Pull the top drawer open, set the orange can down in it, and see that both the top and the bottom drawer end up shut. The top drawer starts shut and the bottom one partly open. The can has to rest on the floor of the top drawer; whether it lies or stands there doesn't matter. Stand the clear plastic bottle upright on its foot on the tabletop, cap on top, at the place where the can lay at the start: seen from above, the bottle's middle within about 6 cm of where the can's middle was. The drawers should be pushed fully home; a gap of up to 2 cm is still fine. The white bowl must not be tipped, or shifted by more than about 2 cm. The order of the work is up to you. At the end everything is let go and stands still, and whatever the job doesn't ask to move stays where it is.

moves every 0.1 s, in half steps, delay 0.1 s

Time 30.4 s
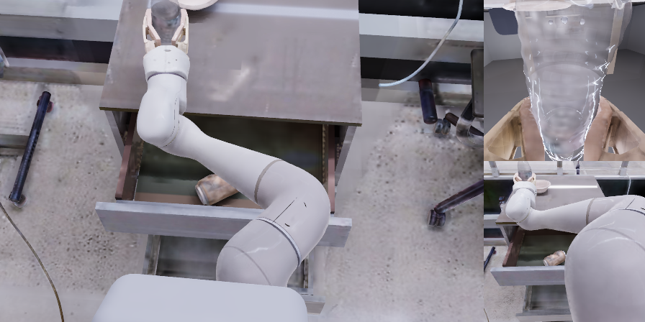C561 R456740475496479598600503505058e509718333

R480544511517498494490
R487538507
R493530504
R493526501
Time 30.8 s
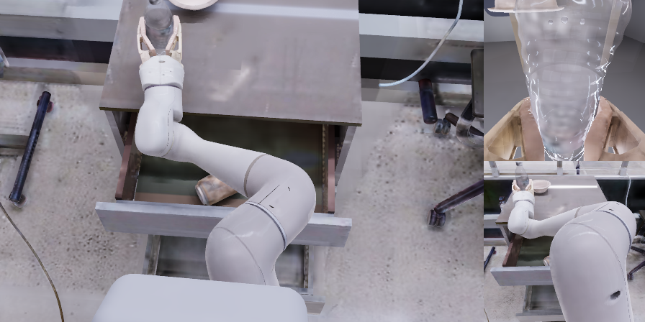C561 R453747476495472596600500506058e505723341

R494522500
R497514500
R499510501
R500510500
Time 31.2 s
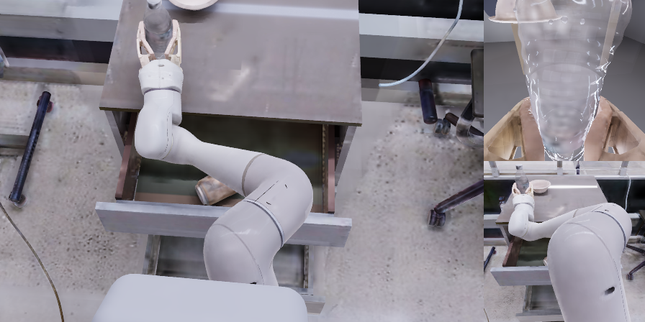C561 R453750477494472596600500506058e505725342

R499512499
R499512499
R499512499
R500512500
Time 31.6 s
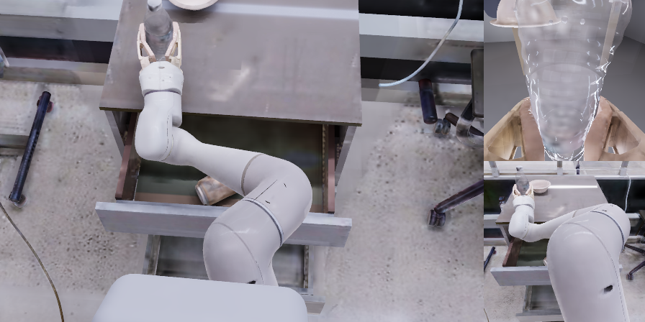C561 R453752477495472596600500506058e504725343

R500510500
R500508500
R499508499
R499508499
R497506500
R499506501
R499506501
R499506501
R499506501
R497506500
R497506500
R497506500
R497506500
R497506500
R497504500499500499540
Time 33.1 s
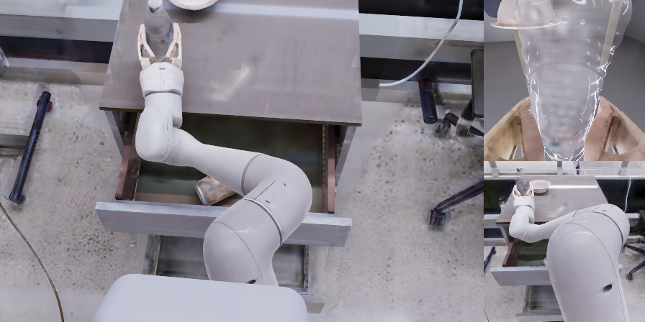C561 R453752476495471596600500506058e504725343

R499504499499500499540
R499500499500500500536
R501490499501500501515
R503490500
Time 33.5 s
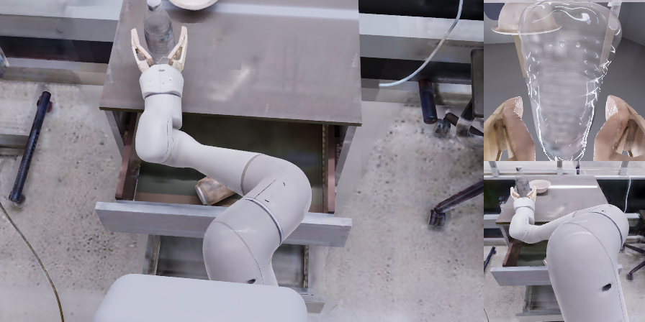C561 R452755477494473596600500506099e504726343

R503488500
R503488500
R503488500
R504488470
R507488439
R506486452
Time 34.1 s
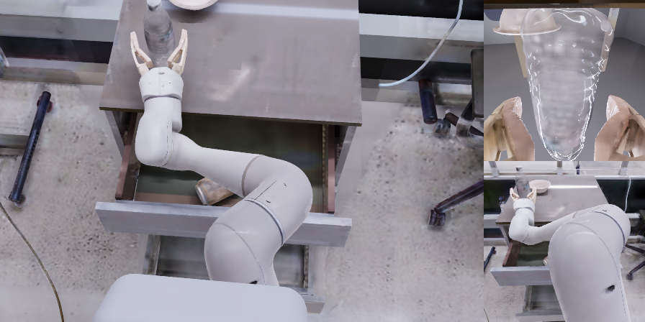C561 R452755471494473596600501506099e506724341

R506486452
R507490439
R513496428492502500460
R522502428480502500460
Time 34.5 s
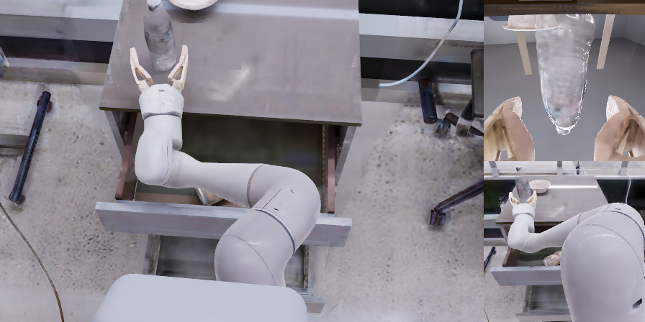C561 R454757460495477597600501505085e510720334

R519494442483500500460
R520496444483502500460
R523508438477502500460
R522504436480502500463
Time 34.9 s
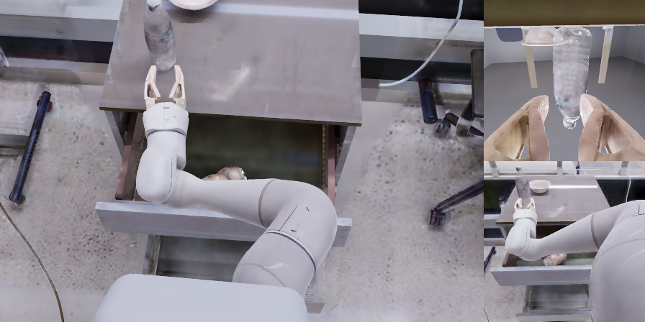C561 R457761448496494600600502504021e516714322

R524502436480502500479
R522508434477502500500
R524504436479502501500
R523506438479502501500
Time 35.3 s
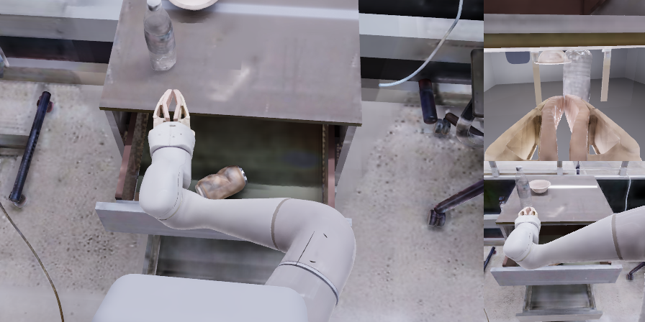C561 R462765436497512599600503502000e522710309

R526512435477502500500
R524510439479500501500
R526510441479502501500
R526514438477502500500
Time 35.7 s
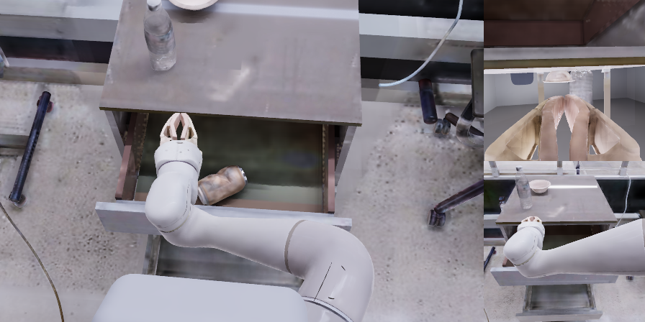C561 R467771424499530595600503500000e527707297

R521512442479502498500
R524514442479502498500
R524518439476502501500
R526516444479502501500
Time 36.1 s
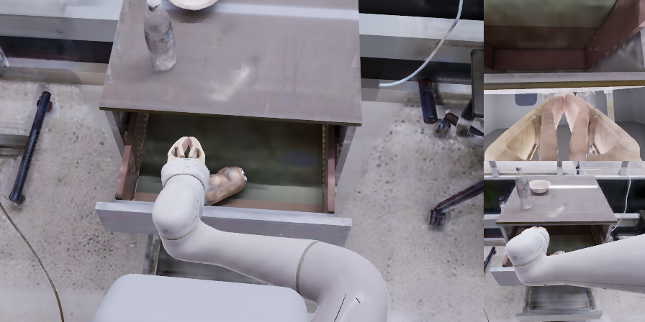C561 R471778411500548588600503499000e530706286

R524518445480502500500
R524524442476502498500
R523522446477502500500
R521522448479502501500
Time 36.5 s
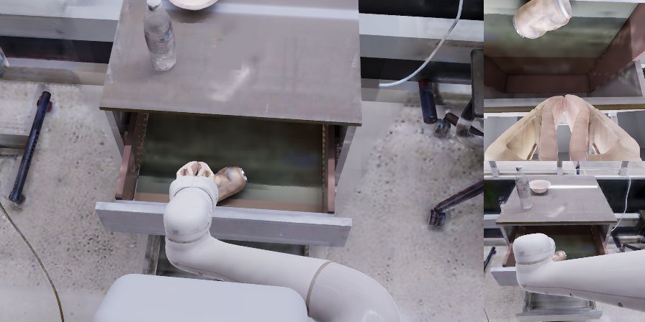C561 R475784399501563578600503497000e532705277

R521530445476502501500
R523528449477502500500
R523532452477502500500
R523538449476504498500
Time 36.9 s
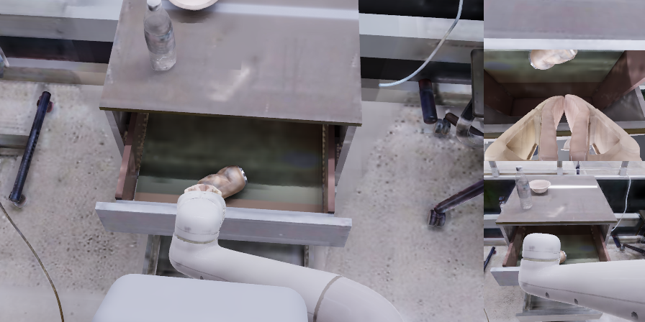C561 R479792388501576565600503495000e533705272

R523536452477504500500
R520542458477502500500
R520548460475502500500
R520550463476502498500
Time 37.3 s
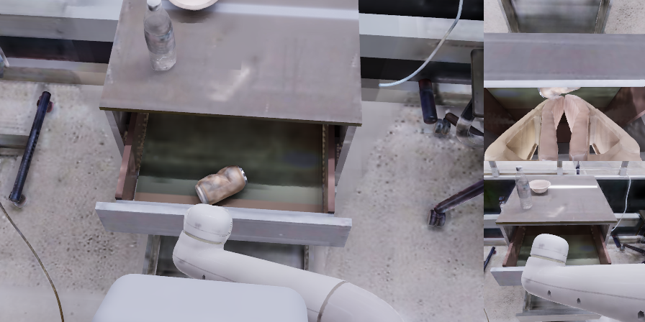C561 R482802378501587550600502494000e533705272

R519556473476504498500
R516566479473504498500
R510554487480502500500
R504536504492500500500
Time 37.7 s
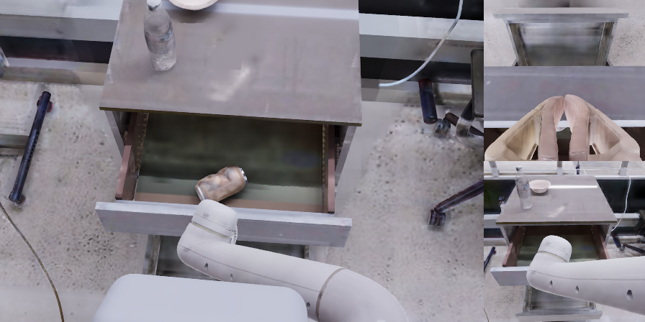C561 R484813373503594535600500492000e532706279

R504528516
R506520528501500499500
R507510538504500499500
R504500550508500500500
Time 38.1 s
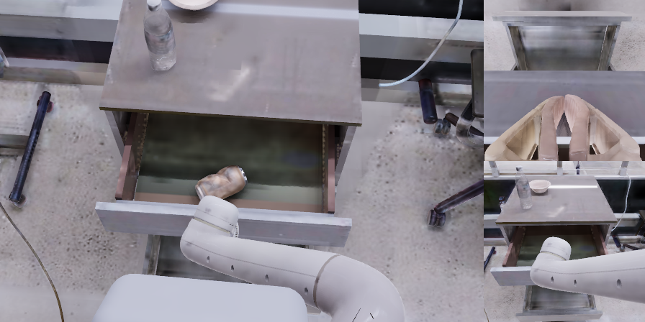C561 R485818378503593535600500492000e532706285

R504498552511502500500
R505496568514500500500
R507496575516500499500
R508494579516500499500
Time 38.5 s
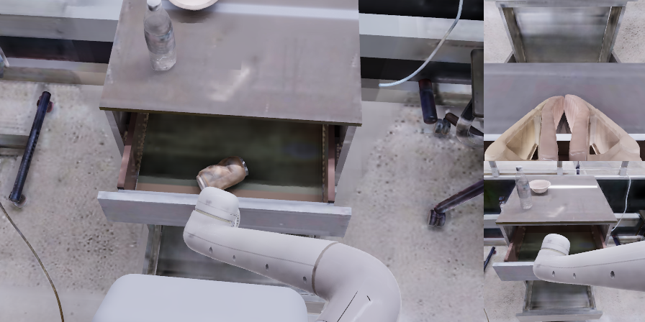C561 R486818391503590543600500492000e531707291

R504496552510500499500
R505496554510500499500
R507496567513500499500
R508494579517500500500
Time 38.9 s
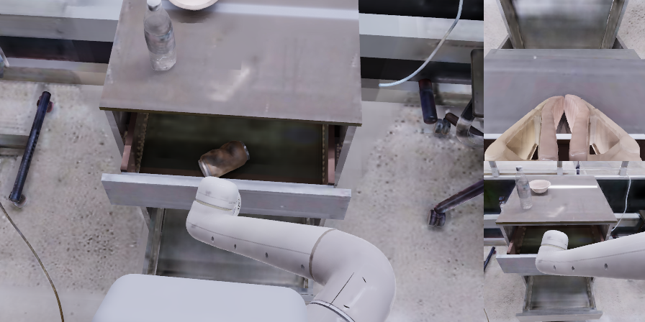C561 R487818403504586550600500492000e530709298

R507496552511502500500
R507496552510502499500
R505496565513500499500
R507494572516500499500
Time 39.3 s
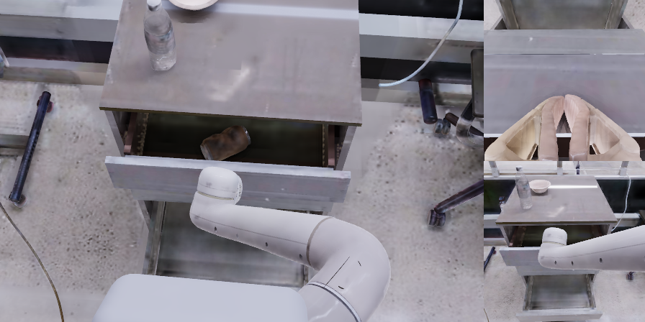C561 R488818414505582558600500492000e529710305

R505494554510500499500
R505496542507500499500
R505496540507500499500
R505496534506500500500
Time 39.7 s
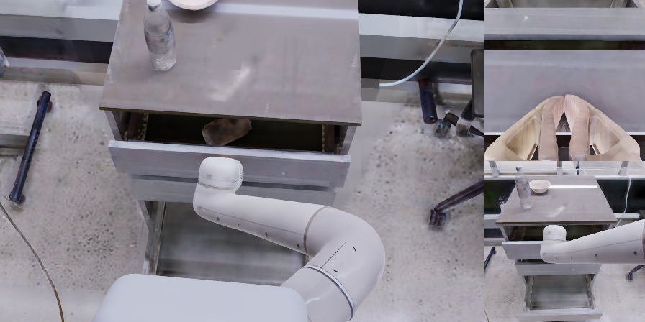C561 R489818424505578562600500492000e528712311

R504496527
R504494524504502499500
R504494516
R504494513
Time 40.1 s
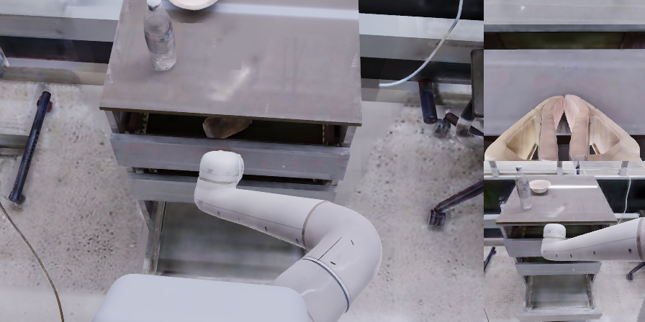C561 R489818427505577564600500492000e527713313

R504494513
R504494516
R504494516
R506494514
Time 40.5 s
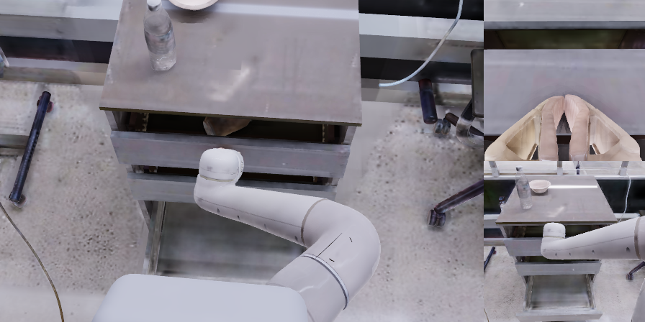C561 R489818429505577564600500491000e527714315

R506494514
R504494510
R504494507
R504494504
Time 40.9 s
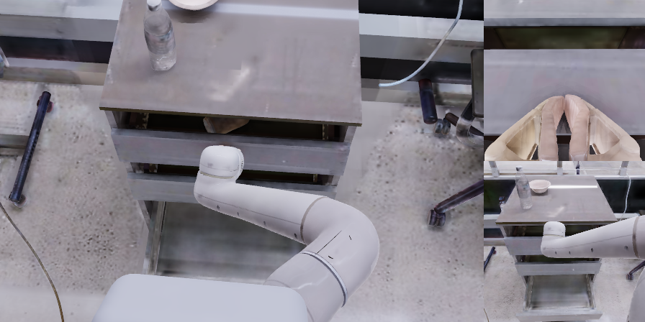C561 R489818430505577564600500491000e526714316

R504494504
R504494504
R504494504
R504494504
R504494504
R504494504
R504494504
R504494504
R504494504
R504494504
R503518486497500500500
R502542467494500500500
R502550459494500500500
R500552460494498500500
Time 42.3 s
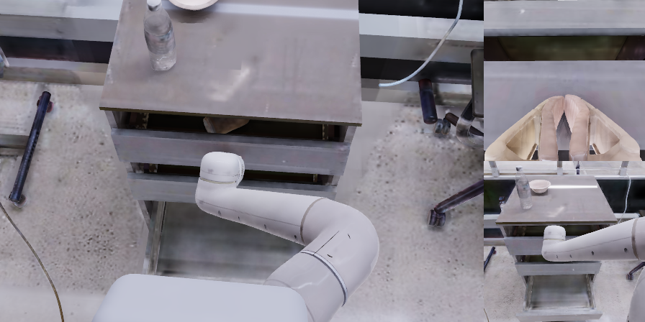C561 R489824426505579561600500491000e526714316

R499556459493498501500
R499560456492500500500
R500540472
R502540473494500500500
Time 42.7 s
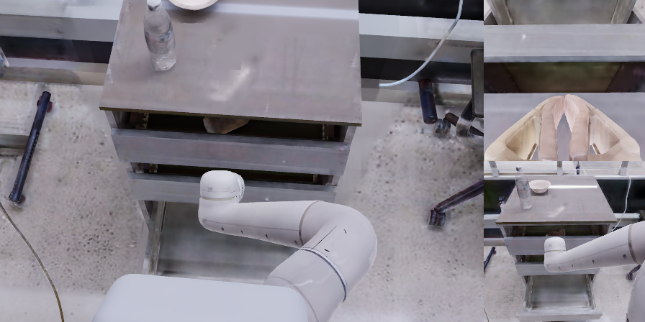C561 R489835418505582558600500491000e527716318

R502550465493500501500
R500562458492500500500
R500542472
R500542472494498500500
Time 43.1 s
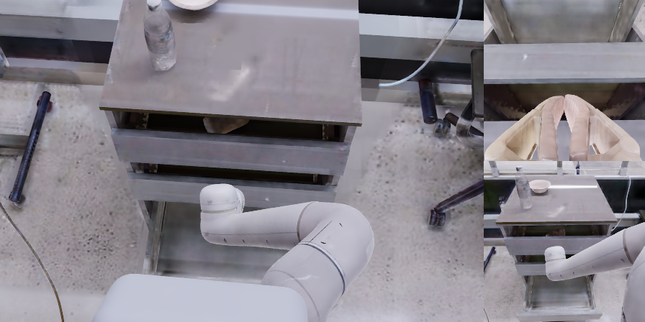C561 R489845412504584554600501491000e526718321

R503550466493500499500
R502562459492500500500
R500542472
R502542470494500500500
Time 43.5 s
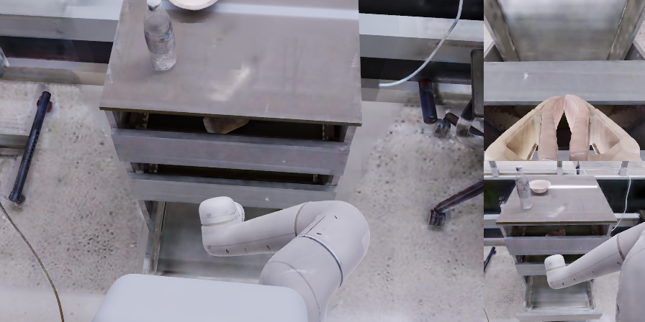C561 R489855405504586550600500491000e526721325

R500552466494500500500
R502564459492498500500
R502544470493498499500
R500542472494500500500
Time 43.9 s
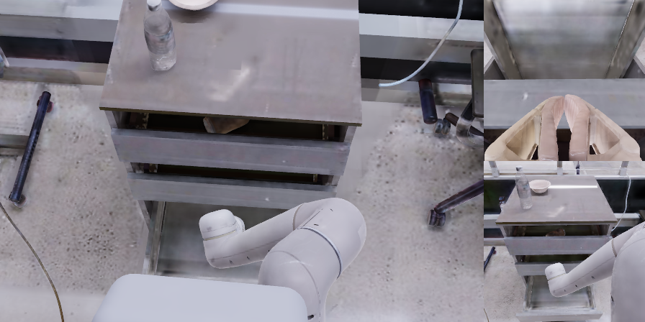C561 R489865399504589546600500492000e526725330

R499550467494500500500
R502564459492500500500
R502544473494500500500
R503544472493500499500
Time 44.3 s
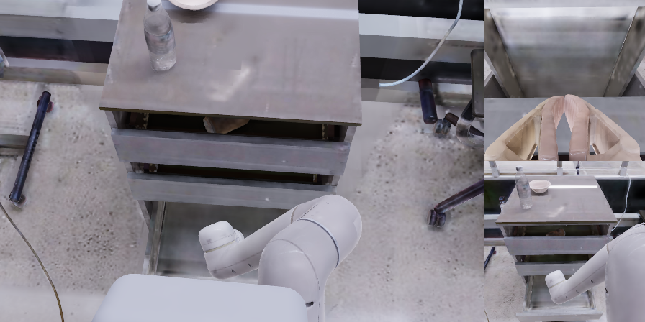C561 R489875393503591542600500492000e527730336

R502552467492500500500
R502564459492500500500
R502542473
R500544472494500500500
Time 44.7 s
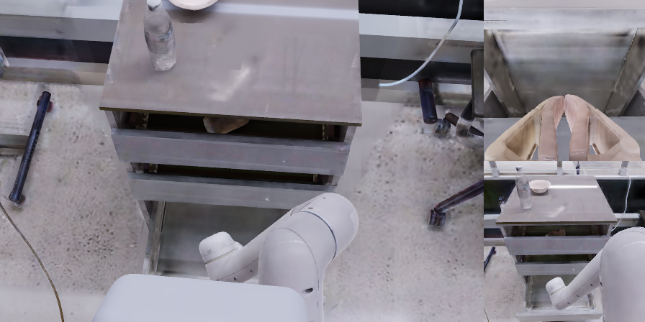C561 R489885386503593538600500491000e527737341

R500552469494500500500
R502566459492500500500
R502544470
R502544470
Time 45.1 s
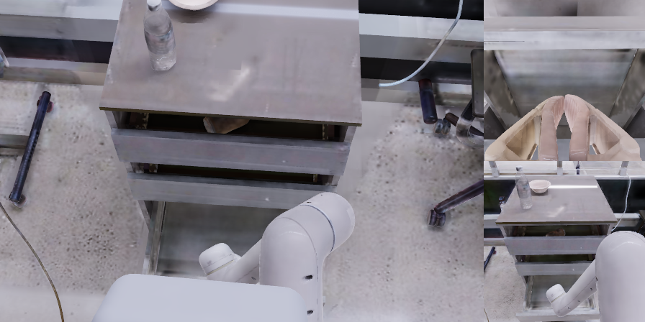C561 R489895380503594534600500492000e528745347

R500554469
R500568458
R502546470
R502544470
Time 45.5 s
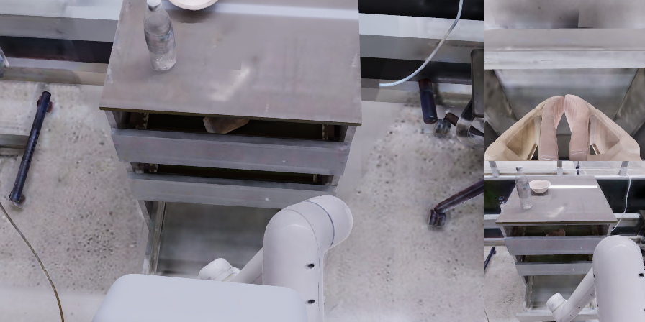C561 R489906374503594534600500492000e530756353

R500552472
R500568460
R502546470
R500546472
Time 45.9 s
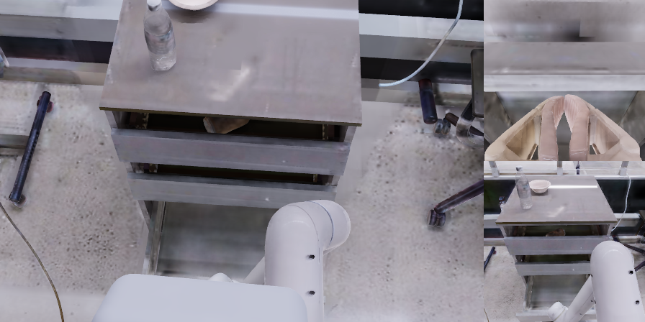C561 R489916369503594534600500492000e531768358

R500554475
R499568465
R500546475
R502546482
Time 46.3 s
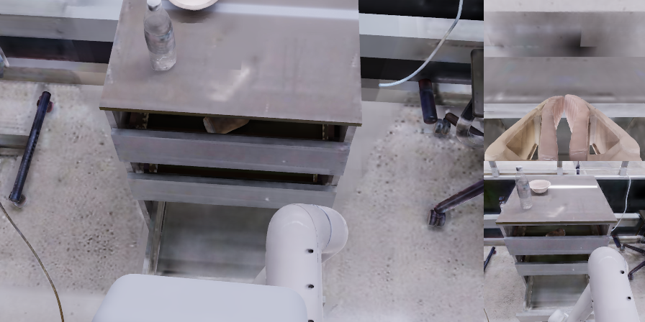C561 R488926363503594534600500492000e532780362

R501554490
R506550500
R506536514
R504516535503500500500
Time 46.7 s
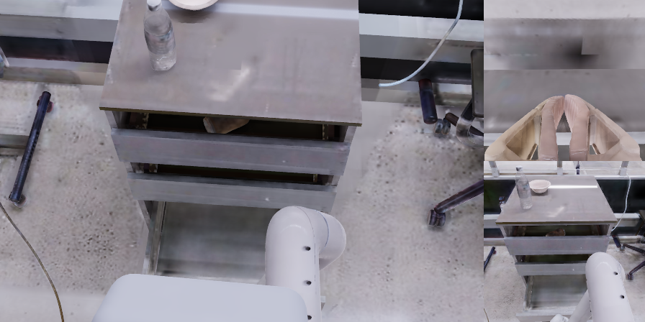C561 R489935364503594534600500491000e532789364

R504506544506500500500
R507500550507500499500e489492506
R505498551508500497500e489492506
R508494574514500497500
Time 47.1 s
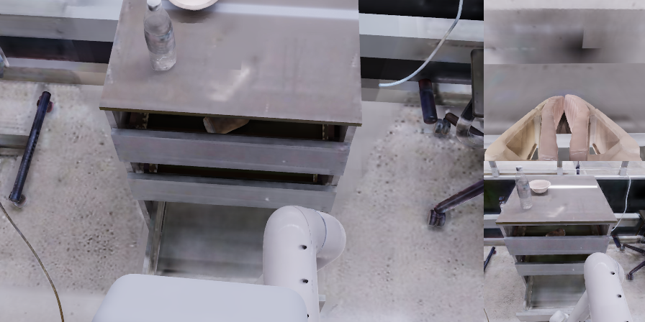C561 R489937370503593536600500491000e532790364

R508492588516500499500
R508492588516500499500
R508492585516500499500
R508494585516500499500
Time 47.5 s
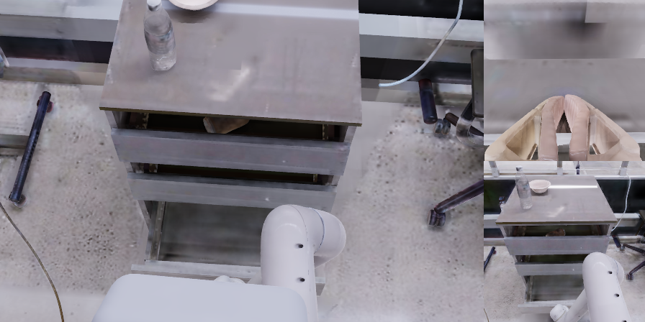C561 R490936386503589545600501492000e531790365

R508494585514500497500
R505494559511500497500
R505494559511500497500
R508498568511500497500
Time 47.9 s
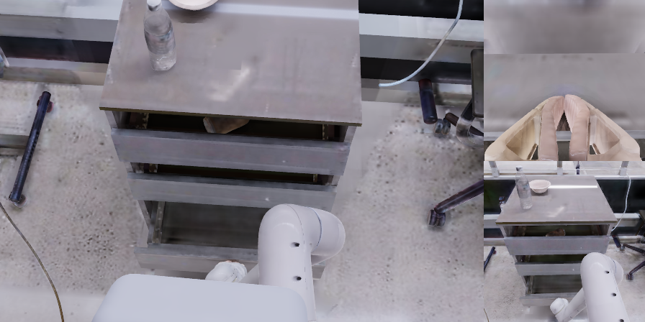C561 R491936398504586551600500492000e530791366

R511494585514500497500
R510492564513500499500
R508492559510500499500
R510498564510502499500
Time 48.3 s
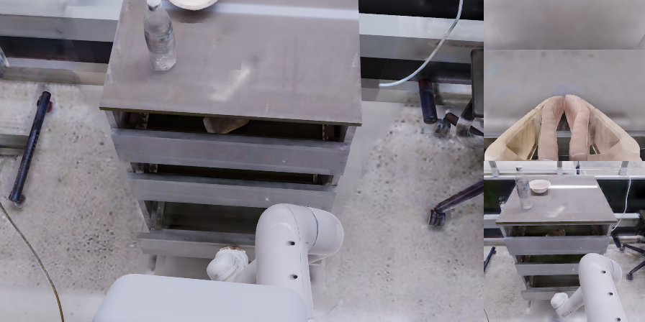C561 R492936410504582556600501492000e529792367

R508494574514502497500
R508492565513500499500
R507494550507500499500
R505496540506500497500
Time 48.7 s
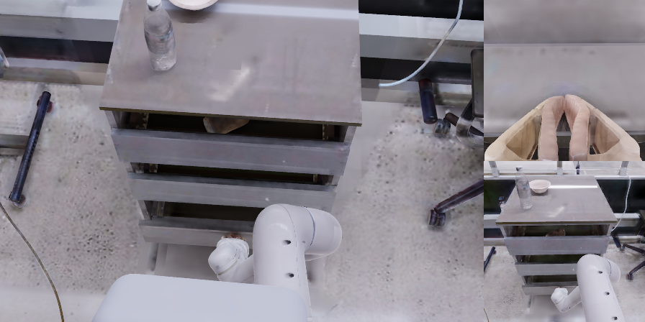C561 R493936421505579561600501492000e528794368

R505494537506500497500
R504494533
R503494528506500500500
R503494520e504504499
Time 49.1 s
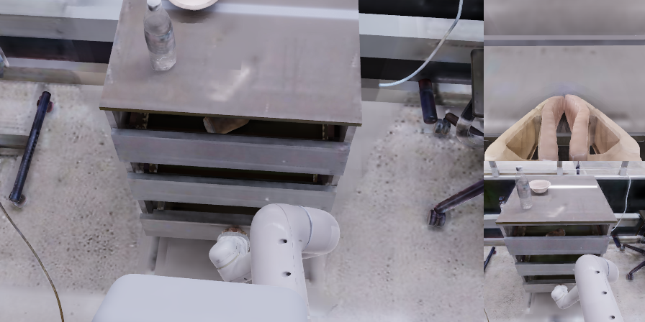C561 R494936426505577563600500492000e527795368

R504494516
R504492516
R504492518
R504492521
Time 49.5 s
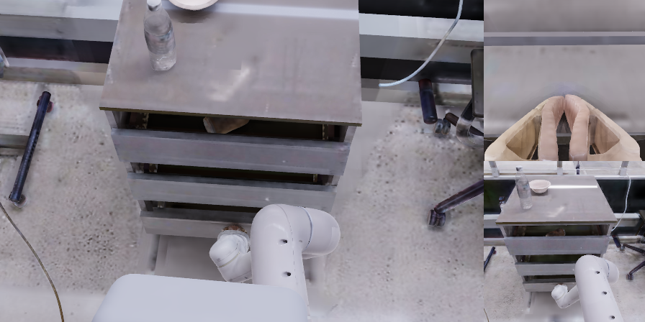C561 R494936427505577564600501492000e527796369

R504492521
R504492521
R504492516
R503492511
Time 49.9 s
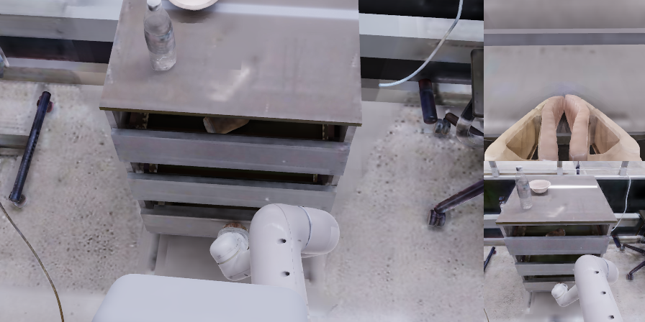C561 R494936429505577564600501492000e526796369

R503494508
R503494508
R503494508
R503494508
R503494508
R503494508
R501494507
R501494504
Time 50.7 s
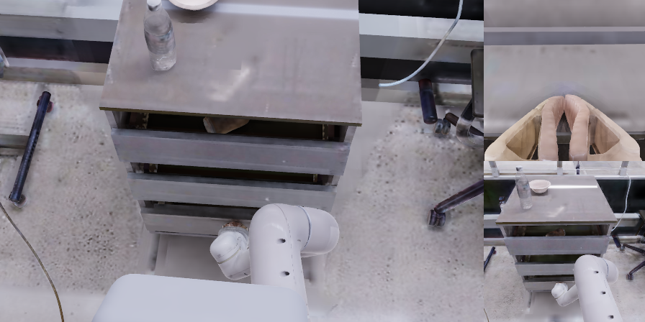C561 R494936430505577564600501492000e526796369

R501496504
hold
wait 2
R497470463500500500540
R495440426500500500540
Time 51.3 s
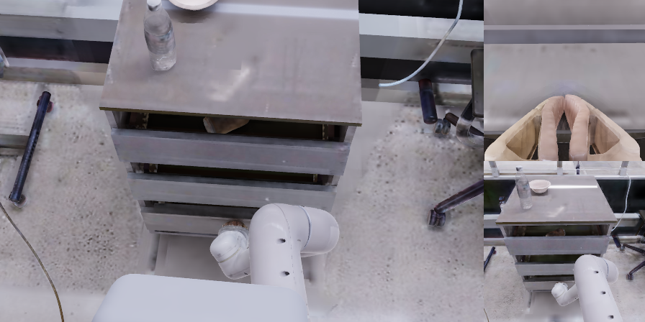C561 R495933429506576565600499491011e528793368

R486426404499500501540
R488424402499500501540
R489454441497500503540
R496486479497500503540
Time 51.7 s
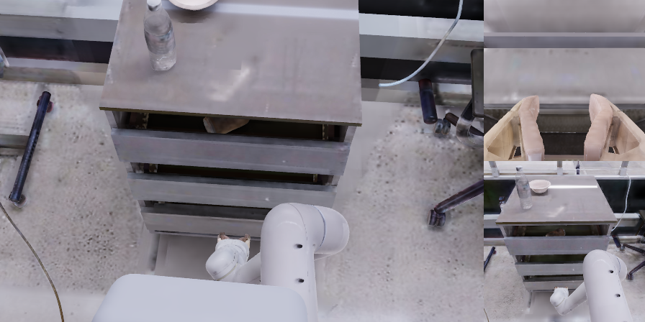C561 R493920413506576565600499491076e532784364

R496502493499500501530
R496506490499500501515
R494506491
R496506490
